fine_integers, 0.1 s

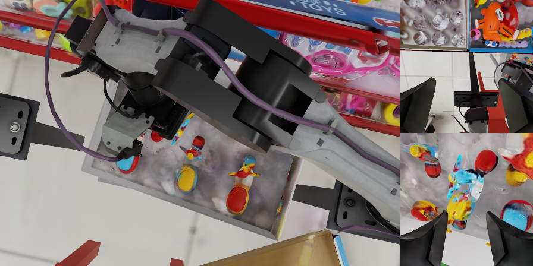R 104 30 58, -31 -33 -89, 18 90 -40, 54. L 276 360 538, 45 1 -89, 3 -100 1, 87. Camera -5 5 948, 7 -2 -100, 22 -98 4
10391,2964,5817,-3450,-27871,5478,5365,27612,36038,53830,-30562,-440,-7250,8700

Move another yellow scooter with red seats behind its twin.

10424,3046,12003,-6875,-28776,3824,6252,27596,36035,53851,-30560,-433,-7260,8700
